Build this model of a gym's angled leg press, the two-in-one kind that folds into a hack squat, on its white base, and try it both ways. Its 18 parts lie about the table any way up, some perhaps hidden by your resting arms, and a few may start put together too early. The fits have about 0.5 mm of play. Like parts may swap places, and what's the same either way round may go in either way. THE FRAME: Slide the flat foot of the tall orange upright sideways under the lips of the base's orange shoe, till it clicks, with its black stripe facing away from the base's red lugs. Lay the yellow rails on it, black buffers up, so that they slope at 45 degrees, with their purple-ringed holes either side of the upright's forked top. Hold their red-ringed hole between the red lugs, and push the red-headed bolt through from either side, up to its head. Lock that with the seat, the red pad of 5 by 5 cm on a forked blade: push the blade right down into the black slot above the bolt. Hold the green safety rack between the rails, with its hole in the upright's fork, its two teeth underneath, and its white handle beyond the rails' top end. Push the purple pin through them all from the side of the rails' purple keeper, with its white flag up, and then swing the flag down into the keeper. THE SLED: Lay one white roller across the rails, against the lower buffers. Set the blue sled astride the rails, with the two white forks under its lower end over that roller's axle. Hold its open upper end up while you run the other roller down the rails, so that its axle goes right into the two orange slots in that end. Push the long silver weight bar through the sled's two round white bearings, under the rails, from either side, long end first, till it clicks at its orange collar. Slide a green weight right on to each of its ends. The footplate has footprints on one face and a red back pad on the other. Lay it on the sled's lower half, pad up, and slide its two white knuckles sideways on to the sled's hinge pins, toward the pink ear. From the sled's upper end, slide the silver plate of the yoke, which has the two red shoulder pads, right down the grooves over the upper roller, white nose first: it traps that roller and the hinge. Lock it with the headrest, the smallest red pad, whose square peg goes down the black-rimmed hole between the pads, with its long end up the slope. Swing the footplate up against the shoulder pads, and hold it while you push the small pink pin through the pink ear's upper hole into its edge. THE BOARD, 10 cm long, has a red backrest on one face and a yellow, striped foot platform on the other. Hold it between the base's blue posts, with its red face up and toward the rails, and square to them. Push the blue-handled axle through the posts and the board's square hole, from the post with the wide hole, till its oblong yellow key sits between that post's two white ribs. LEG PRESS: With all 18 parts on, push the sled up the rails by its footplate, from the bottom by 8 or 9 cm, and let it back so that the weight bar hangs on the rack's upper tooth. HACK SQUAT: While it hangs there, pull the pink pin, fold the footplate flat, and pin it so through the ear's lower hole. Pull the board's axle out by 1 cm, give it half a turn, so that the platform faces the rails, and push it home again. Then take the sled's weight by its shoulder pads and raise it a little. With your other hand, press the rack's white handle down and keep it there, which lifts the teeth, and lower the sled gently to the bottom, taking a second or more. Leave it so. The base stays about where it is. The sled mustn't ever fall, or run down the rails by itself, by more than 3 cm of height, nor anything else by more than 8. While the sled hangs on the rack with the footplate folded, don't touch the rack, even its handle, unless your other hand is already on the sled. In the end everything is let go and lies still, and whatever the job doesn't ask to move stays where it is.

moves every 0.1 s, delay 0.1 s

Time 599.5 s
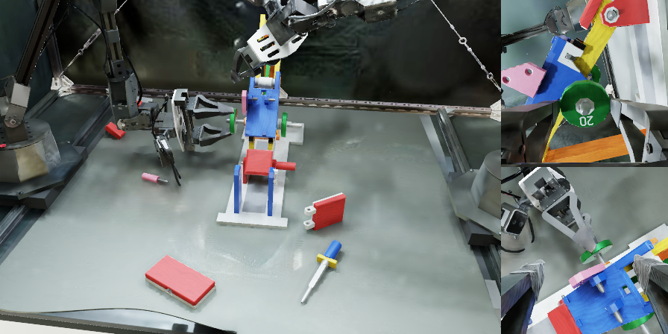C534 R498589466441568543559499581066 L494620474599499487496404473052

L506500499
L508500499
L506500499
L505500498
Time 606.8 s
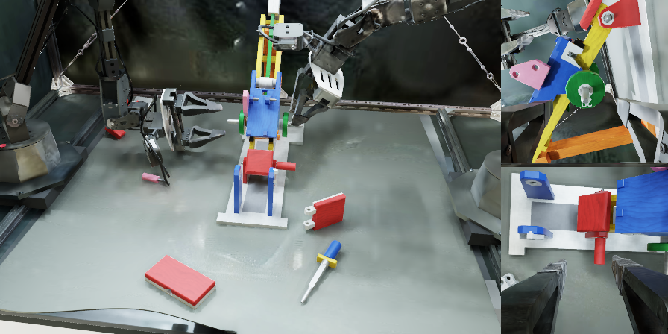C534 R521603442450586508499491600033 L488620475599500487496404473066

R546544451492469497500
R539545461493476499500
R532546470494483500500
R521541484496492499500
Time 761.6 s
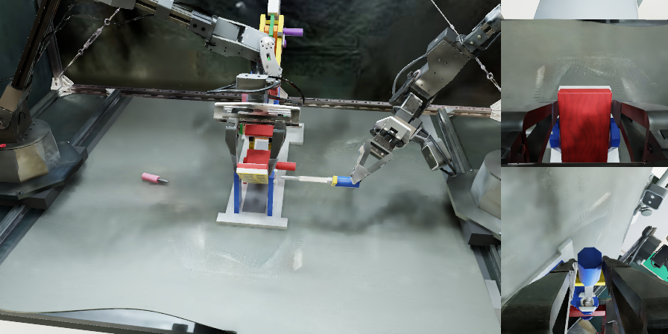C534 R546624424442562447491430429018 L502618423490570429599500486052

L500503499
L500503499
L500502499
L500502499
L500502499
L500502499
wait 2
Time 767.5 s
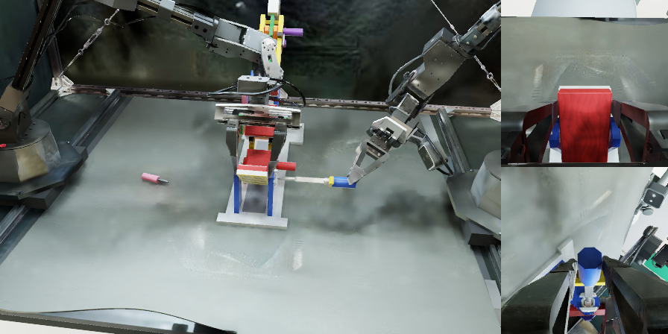C534 R544625424442562447491430429018 L502619423489571430599501486052

R498498501
R498498501
R498498501
R498498501
R498498501
R498498501
R499498501
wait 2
R499500500500501500500
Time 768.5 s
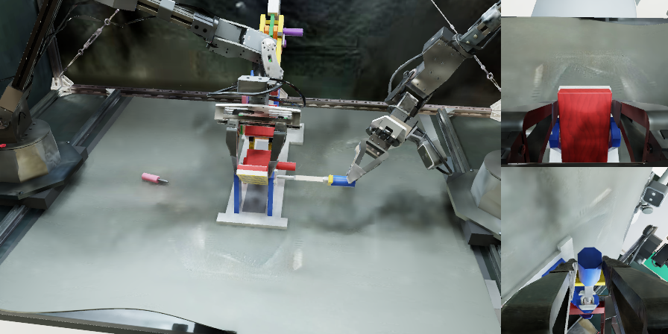C534 R544624424442562447491430429018 L502619423489571430599501486052

R498500500
R498501500
R498501499
R497501499
R497501500
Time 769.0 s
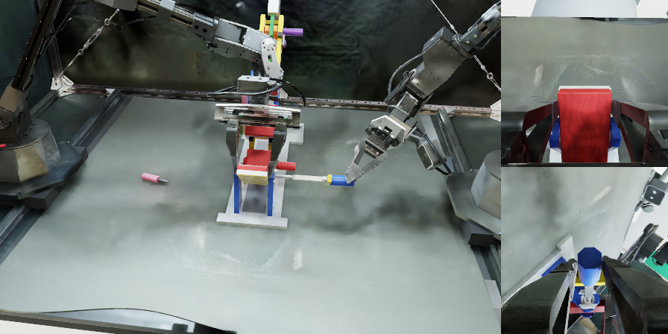C534 R543624424441562448491430429018 L502619423489571430599501486052

R497501500
R498501500
R497501500
R497501500
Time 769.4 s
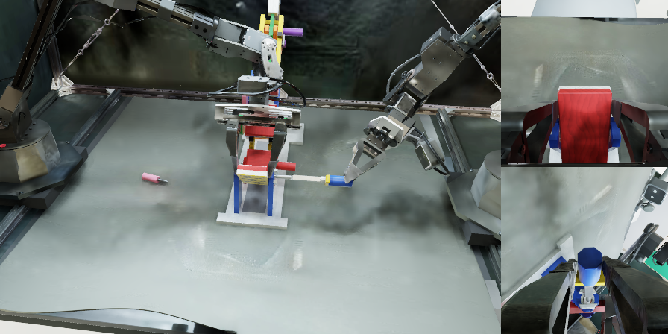C534 R543624424441562448491430429018 L502619423489571430599501486052

R497502499
R498501499
R496501500
R495501500
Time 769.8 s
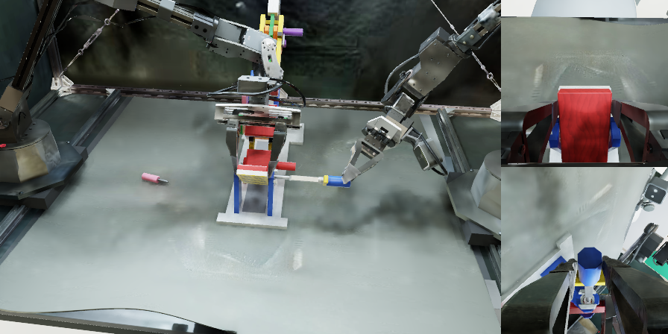C534 R542624424441562448491430429018 L502619423489571430599501486052

R494501501
R496501501
R496501500
R495501500
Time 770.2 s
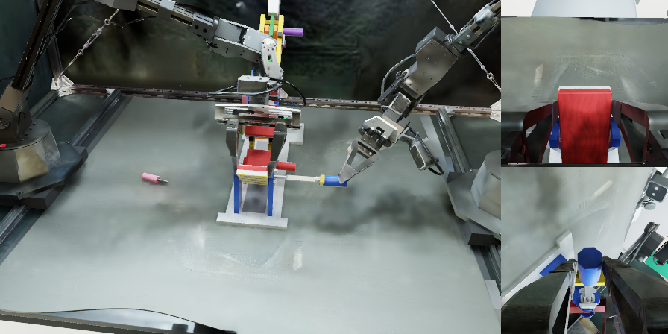C534 R540624425441562448491430429018 L502619423489571430599501486052

R494501500
R496501500
R496500500
R495500500
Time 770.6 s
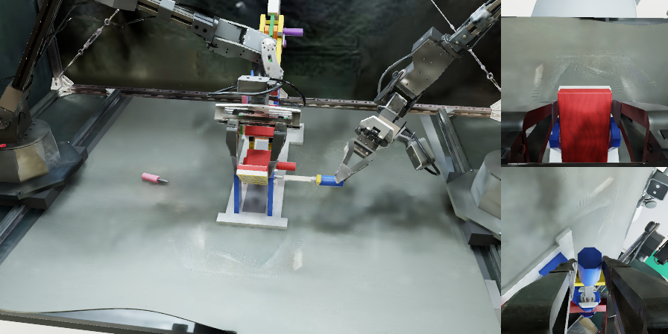C534 R539624425441562448491430429018 L502619423489571430599501486052

R494500500
R495501500
R496501500
R495501500
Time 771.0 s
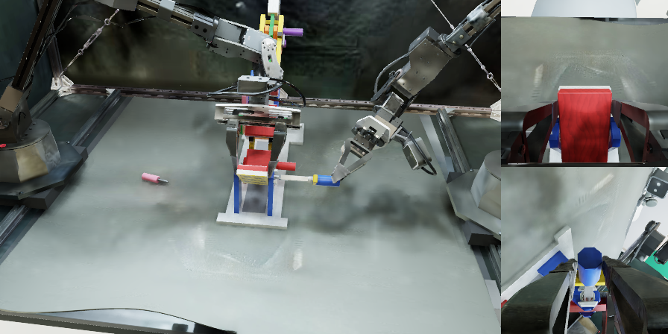C534 R537624425441562447491430429018 L502619423489571430599501486052

R494501501
R495500501
R496500500
R495501500
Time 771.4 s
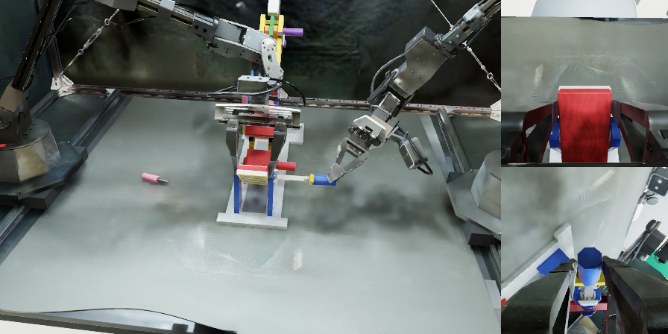C534 R536624425441562448490430429018 L502619423489571430599501486052

R494501500
R495500501
R495500501
R495500500
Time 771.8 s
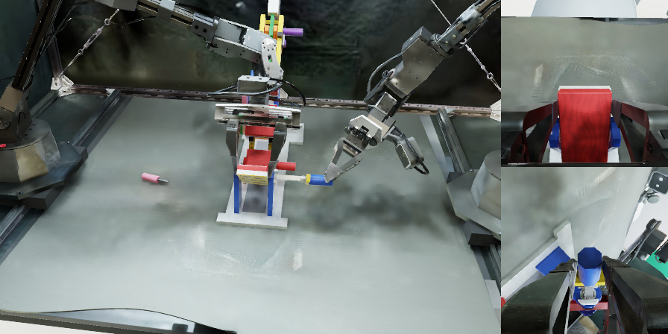C534 R534624425441562448490430429018 L502619423489571430599501486052

R495501500
R496501500
R496501500
R495500500
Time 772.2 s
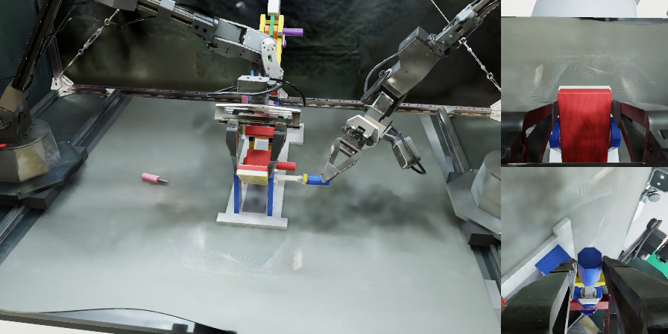C534 R533624426441562447490430429018 L502619423489571430599501486052

R494500500
R495500500
R495500501
R495500501
